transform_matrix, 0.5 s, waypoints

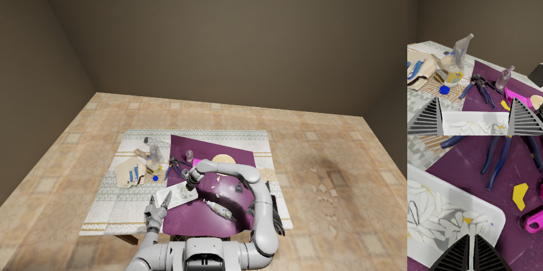R 457 86 48, 14 16 -98, 74 -68 0, 9. L 357 260 183, 93 0 -36, 13 -94 32, 119. Camera -61 26 1289, 64 -3 -77, -1 -100 3
right matrix: 0.662 0.736 0.143 0.457 0.719 -0.677 0.158 0.086 0.213 -0.002 -0.977 0.048; gripper: 0.009
left matrix: 0.337 0.125 0.933 0.357 0.340 -0.940 0.003 0.260 0.878 0.316 -0.360 0.183; gripper: 0.119

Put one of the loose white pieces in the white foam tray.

right matrix: 0.669 0.729 0.145 0.448 0.713 -0.684 0.156 0.103 0.213 -0.001 -0.977 0.038; gripper: 0.005
